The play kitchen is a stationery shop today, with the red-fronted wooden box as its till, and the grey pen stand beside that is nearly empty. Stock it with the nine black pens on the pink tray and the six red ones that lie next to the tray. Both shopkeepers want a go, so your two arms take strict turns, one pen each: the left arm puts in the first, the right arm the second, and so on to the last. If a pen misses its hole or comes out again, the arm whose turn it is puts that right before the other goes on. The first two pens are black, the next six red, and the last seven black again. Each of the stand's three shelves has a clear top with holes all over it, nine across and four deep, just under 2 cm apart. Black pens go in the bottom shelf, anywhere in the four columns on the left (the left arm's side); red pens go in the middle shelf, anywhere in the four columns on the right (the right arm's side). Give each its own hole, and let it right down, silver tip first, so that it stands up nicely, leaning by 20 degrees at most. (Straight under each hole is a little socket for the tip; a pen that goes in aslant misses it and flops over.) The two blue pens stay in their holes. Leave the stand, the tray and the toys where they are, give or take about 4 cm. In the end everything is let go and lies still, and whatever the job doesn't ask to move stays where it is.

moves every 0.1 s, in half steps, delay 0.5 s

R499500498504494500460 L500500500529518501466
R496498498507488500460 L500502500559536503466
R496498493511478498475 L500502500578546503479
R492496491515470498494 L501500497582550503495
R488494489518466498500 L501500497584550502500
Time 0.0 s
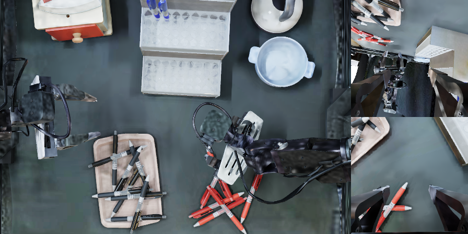C588 R520698238454588507451482415061 L459675252585553503487517598061

R482490486518464498500 L501500497582550503500
R479488485519462500500 L502498499584550502500
R480488487519462500500 L500500500582550503500
R480486487519462500500 L500504488556534507500
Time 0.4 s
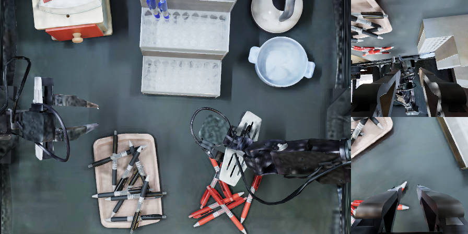C588 R521699238455589508462489408022 L459676252585553503511476596028

R479486485519462500500 L504504481529518505500
R482486490511476503500 L503504482508506509500
R481486488509476504500 L507502477507504515500
R484488493507484503500 L508498479501500513500
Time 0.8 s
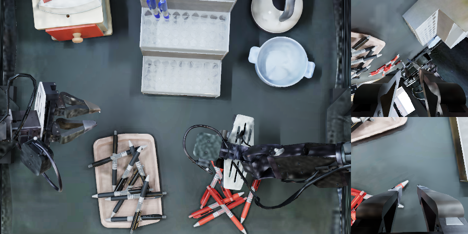C588 R520699236455589508483500402022 L459675252585553504536437569027

R482486490508478502500 L513496461504504518500
R480486487513470501500 L520498442510508524500
R479486482517464501500 L525502430517512527500
R479486482517464501500 L527502422520512528500
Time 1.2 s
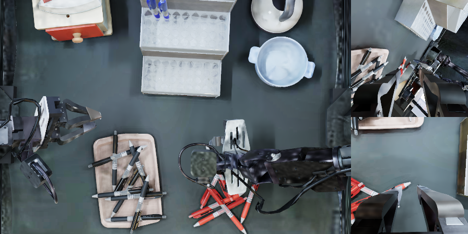C588 R519699234456589508504511401022 L459677250583555505547425547027

R479486482517462501500 L527504422523512528500
R478484483517462501500 L527506419523514528500
R479486485517464501500 L527508419523514528500
R479484482515464502500 L527508419523514528500
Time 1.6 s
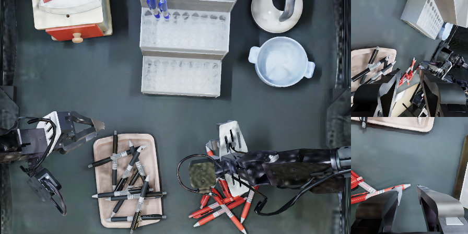C588 R517699233456589507524520405022 L460678242573568507561430537027

R479484482515462502500 L527510419523516528500
R480486484517462501500 L527512419523516528500
R479486485516464499500 L527512422521514527500
R478486483514464500500 L526514425523514526500
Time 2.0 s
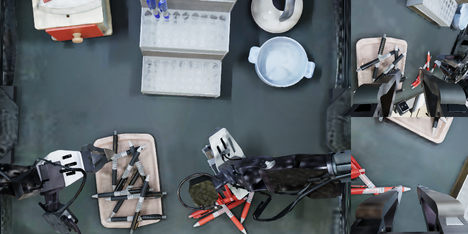C588 R516698231456589507545529415022 L463681231562578511575438522027

R478484483515464502500 L524514426523514526500
R479486482515464502500 L523516431521514527500
R479486482515462502500 L522514434521516527500
R479486482515462502500 L520516442521516527500
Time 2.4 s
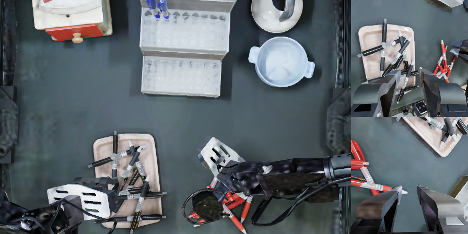C588 R514698229456589507565537434022 L467685218547586519587452505027

R479482482515462502500 L518516446523516526500
R481484481514464500500 L516514457522514524500
R481484481514464500500 L514510463519512523500
R481486481515464502500 L515504474513510518500
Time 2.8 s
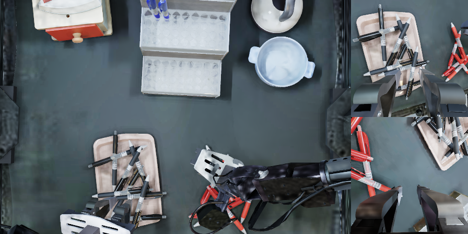C588 R512697227456590506581543460022 L471690205530590531595472488027

R479484482515464502500 L512504481510508512500
R479484482515462502500 L509496485505504504500
R480486484514462500500 L509486487
R482486483514464500500 L506484491
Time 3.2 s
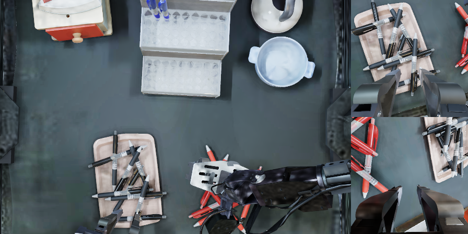C588 R511697224456590505589544488022 L473696198518589543597493476027

R479486482514464500500 L506480491
R483486480515462502500 L507482493
R483484480514464503500 L507482493
R481484481514464503500 L505484492
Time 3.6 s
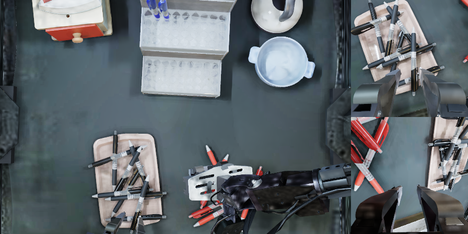C588 R509696222456590504589543512022 L473698196513587548596501473027

R482486483514462500500 L504486495
R482486483514462500500 L503486498
R482486483514464500500 L503488498
R484486482514464500500 L503490498
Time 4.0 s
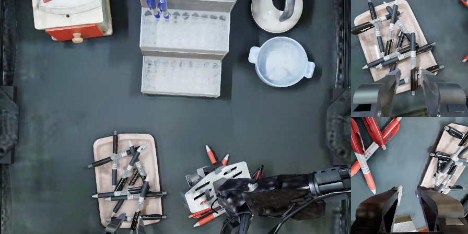C588 R507696220457590503583539539022 L474698196513587548596500473027

R482484483514462503500 L501496502
R482484483514462503500
R482486483514462503500
R482484483514462503500
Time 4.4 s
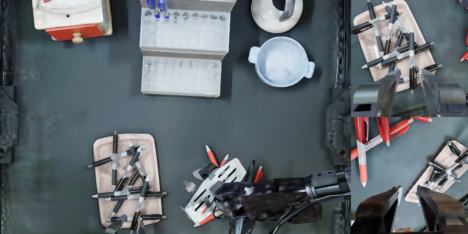C588 R506695218457590502570532563022 L474697196514587547596500473027

R483486485515464502500
R484484482515462502500
R484486482514462500500
R484486482514462500500
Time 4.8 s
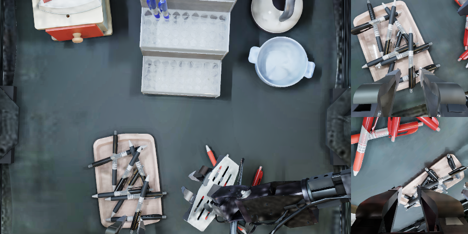C588 R504695216457590501552524582022 L474696195514587547596499472027

R483484485514462503500
R485484483514466503500
R486486485511468503500
R487484487509474504500
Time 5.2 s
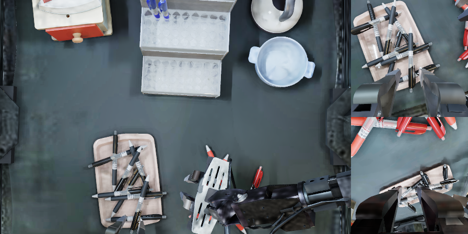C588 R503695213458591500529514595022 L474696195515587546596499472027

R488486489507480503500
R489486493504488502500
R491486494
R492486495
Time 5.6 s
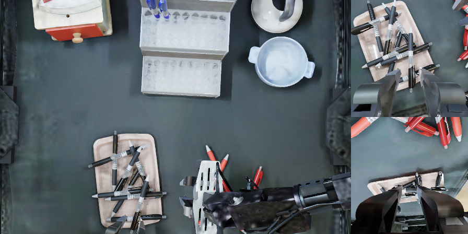C588 R501694211459591499503502600022 L474696195514587546596499472027

R491486496
R490486495
R491488494
R495490496
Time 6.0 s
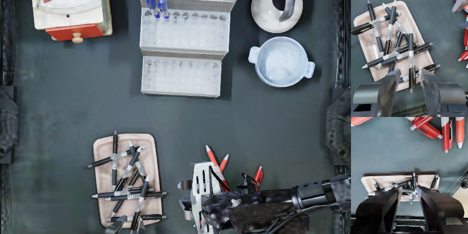C588 R501694210459591499493499600022 L474696195514587547596499472027

R496494498
R498496501
R497496499
hold
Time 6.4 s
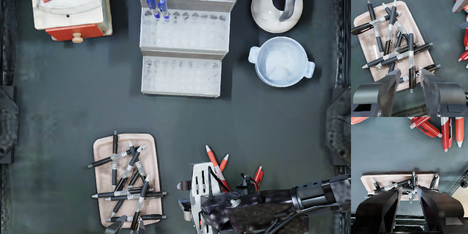C588 R500693210458591498493499600022 L474696195514587547596499472027

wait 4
L500514504504500502500
L497530511506498506500
L498538515506498506500
L499544517506500506500
L502542518
L507540522
L508540521501498502500
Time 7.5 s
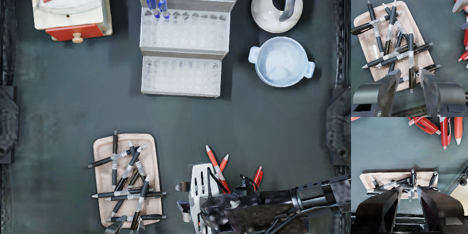C588 R500693210458591498493499600022 L474696196514587547596499472027

L508538521
L507536519
L503532519
L502526515
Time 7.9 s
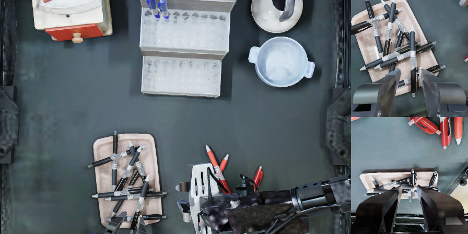C588 R500693210458591498493499600022 L474701197513587548596501471027

L503526512
L505528511503496501500
L505524511
L504522514
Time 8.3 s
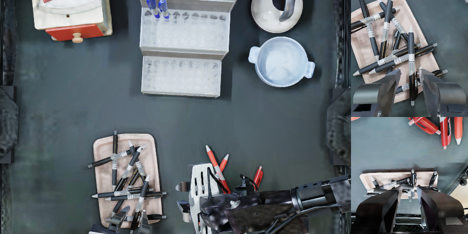C588 R500693210458591498493499600022 L475705199514587547596501471027

L507520512500498500500
L505518511
L502516511
L499514510
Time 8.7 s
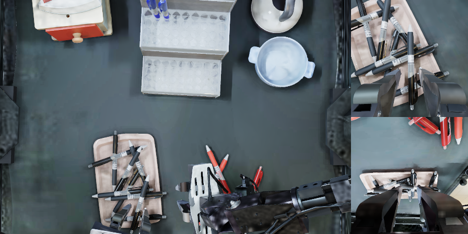C588 R500693210458591498493499600022 L476707199514587547596500471027

L500512507
L501512509
L500512507
L501508506
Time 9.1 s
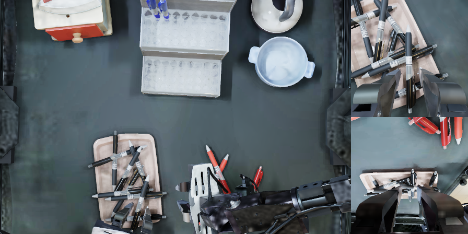C588 R500693210458591498493499600022 L477708200515587547596499471027

L499506503
hold
hold
hold
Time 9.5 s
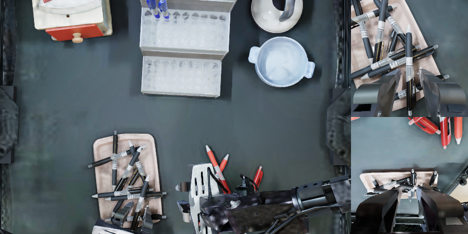C588 R500693210458591498493499600022 L477708200514587547596500472027

hold
L499498498500500500473
L500500500500500500473
L500500500500500500486
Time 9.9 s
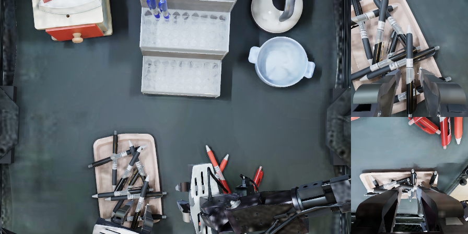C588 R500693210458591498493499600022 L477709201514587548596500472027

L500498500500500500493
L498500501500500500493
L500500500500500500493
L501484502
L501470502
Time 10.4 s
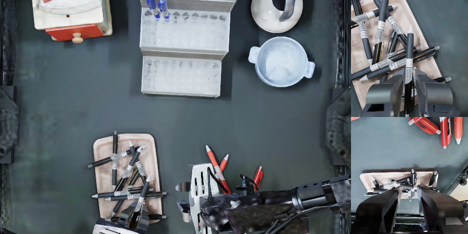C588 R500693210458591498493499600022 L477709201514587548596500472008

L500452504496494493493
L504434507490488485493
L506430513484478475493
L504434518483472468493
L506442525481472467493
L504444526480472468493
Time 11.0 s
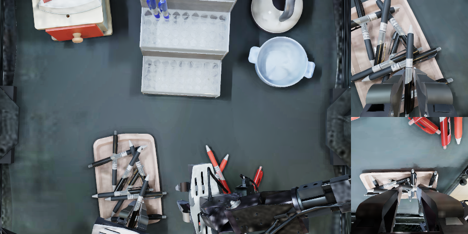C588 R500693210458591498493499600022 L476708202513586549596501473008

L505448530480472468493
L505450535481472467493
L506454539481472467493
L506456539481474467493
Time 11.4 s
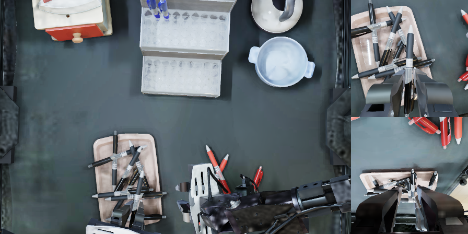C588 R500693210458591498493499600022 L476699204518588544598486488008

L506458543483472468493
L506460543483472468493
L505462549483472468493
L506464551481472467493
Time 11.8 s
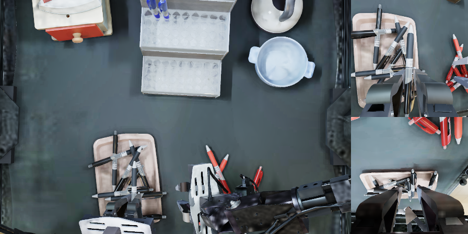C588 R500693210458591498493499600022 L476691211528588538593465511008

L506466551481472467493
L505470553481474467493
L506472555483474468493
L506472558483472468493
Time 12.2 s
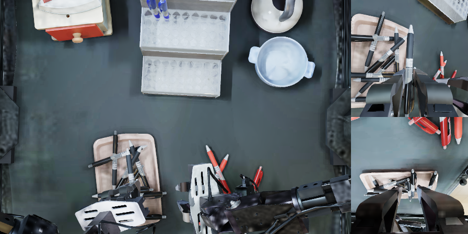C588 R500693210458591498493499600022 L476686219538585536581451531008

L507476560483472468493
L506478558484472467493
L506480558484474467493
L507480557485474469493
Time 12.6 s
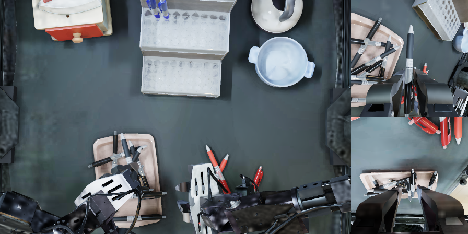C588 R500693210458591498493499600022 L477682228547581534563442551008

L508482558484474470493
L508484558484472470493
L508486558485474469493
L507490557485474469493
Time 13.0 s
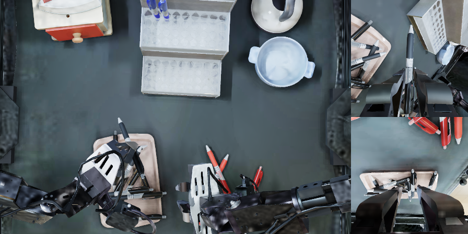C588 R500693210458591498493499600022 L477678239556575536540438568008

L506490555485474469493
L508488554485474469493
L508490554486474471493
L510492553486474471493
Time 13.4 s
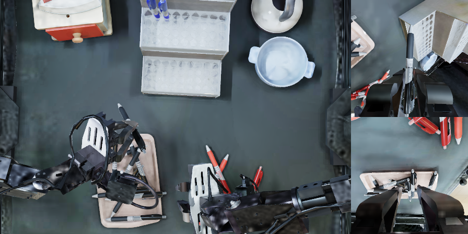C588 R500693210458591498493499600022 L478676248562569539517440578008

L510494550486474471493
L511496547486474471493
L510502546486474474493
L510504546487474475493
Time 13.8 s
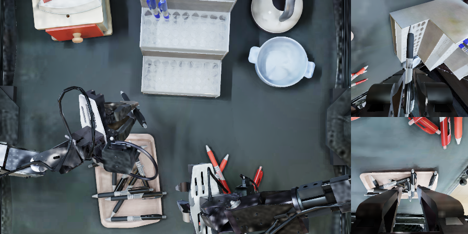C588 R500693210458591498493499600022 L479675258567561544491448585008

L509504544488472474493
L511504540490474476493
L507504526495482484493
L508504524494484487493
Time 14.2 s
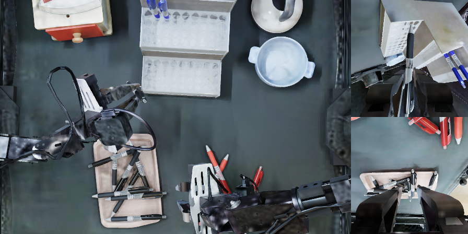C588 R500693210458591498493499600022 L481673267570552550466463587008

L510504520493482485493
L511502521492482484493
L512496516498490489493
L514496515497488488493
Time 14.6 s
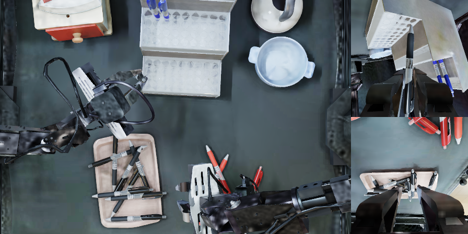C588 R500693210458591498493499600022 L482673274568545557445480581008

L516498514495484484493
L516494514495486484493
L515496509496488486493
L515496509496488486493
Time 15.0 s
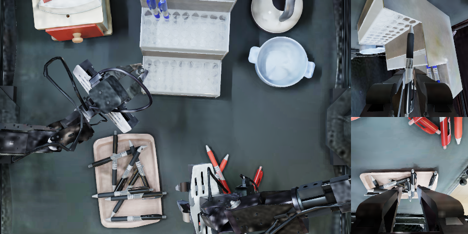C588 R500693210458591498493499600022 L483674277566543561437489577008

L514494508499492491493
L513494501
L510494501
L510496501
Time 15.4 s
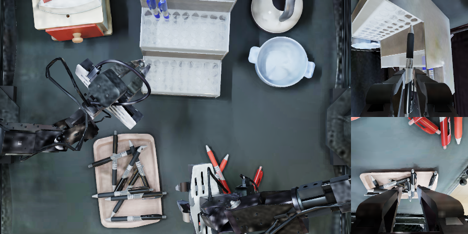C588 R500693210458591498493499600022 L483674279565541564430497572008

L510496501
L511494498
L507496500
L504498500
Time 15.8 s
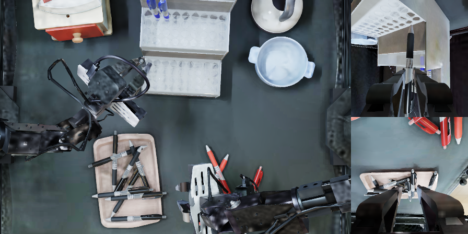C588 R500693210458591498493499600022 L484674280563539567427502568008

hold
hold
hold
hold
R487498491 L511504514497494499493
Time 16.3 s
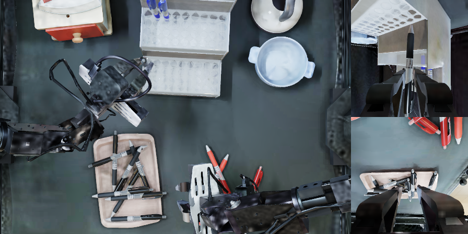C588 R500693210458591498493499600022 L485674280563539567427502568008

R475500483500500496500 L524508527497490499493
R454502465500500493500 L522524536496484500493
R440502453501500490500 L520534535494482499493
R459502462500500493500 L511524521496488500493
R458504463500500493500 L504512510497494499493
R449508461500498493500 L500502504
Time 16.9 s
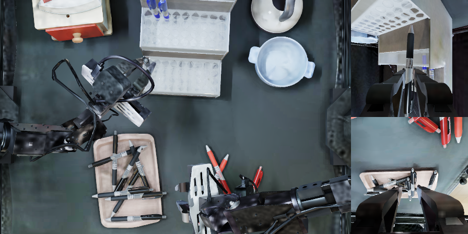C588 R499692209458591498494499600022 L487674280563538568426502567008

R452508462500498493500 L498500504
R459512464499498494500
R462512470500498496500
R468514475500500496500 L498500504
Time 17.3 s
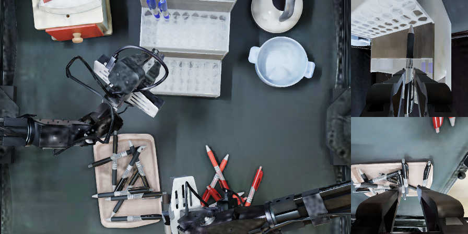C588 R490693202463593499495499600022 L490679285557540571421503562008

R475512478 L498498504
R482506483501498497500
R486506485
R488506489
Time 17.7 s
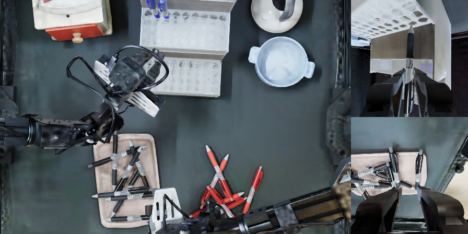C588 R483695197466594498494500600022 L490679285557540571421504561008

R490506488
R488508489499498498500
R488506489
R490504492
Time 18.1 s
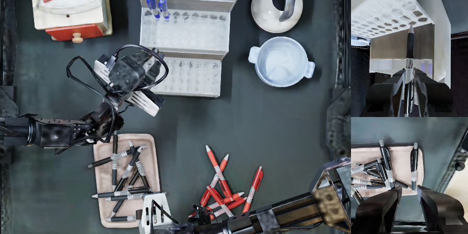C588 R478697195469595499495499600022 L490679285557540571421504561008

R496500493
R497496495
R497496495
R497496495
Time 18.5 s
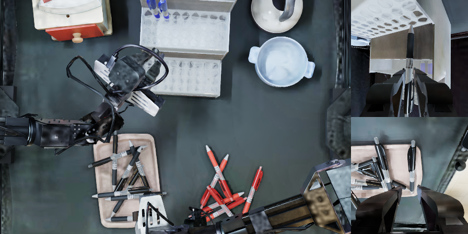C588 R477699193470595499494499600022 L490679285557540571421504561008

R497496495
R498496497
R500496496
hold
hold
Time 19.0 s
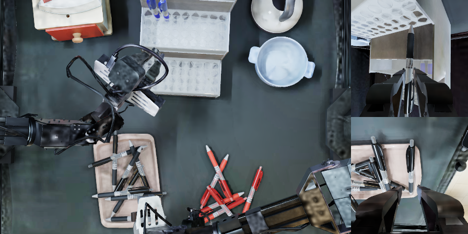C588 R476700193470595499494500600022 L490679285557540572421504561008

hold
R495522503501502497500 L497516502501500502493
R494540501 L495530503500500504493
R495540503 L495530503
R492526503 L493536504501500506493
R491526501 L494538501
R489524505 L494542501
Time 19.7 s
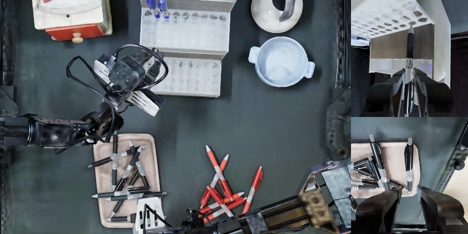C588 R476700192470595498494500600022 L490679285557540571421505561008

R490526506 L496544500
R492514505 L497532499
R493510507 L494530499
R494512509 L494532499
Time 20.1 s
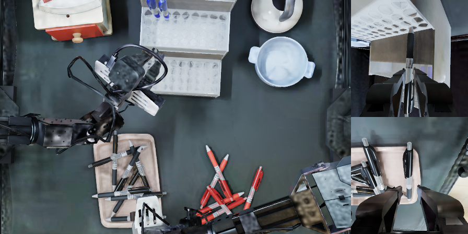C588 R475706192471596499493499600022 L490681285557540571421505561008

R492514510 L494534499
R494508509 L494528499501500506493
R494510506 L497522499502502503493
R492512505 L499516498502502499493
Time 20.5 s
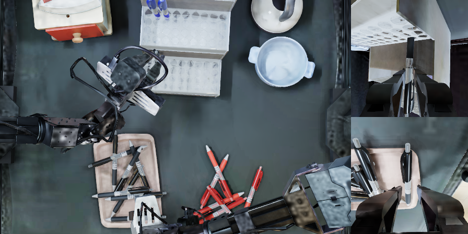C588 R474709191471596499493499600022 L490685286557540572421505561008

R493512507 L501514497
R495514510 L500516496
R497516511 L498514497
R497514511 L498514497
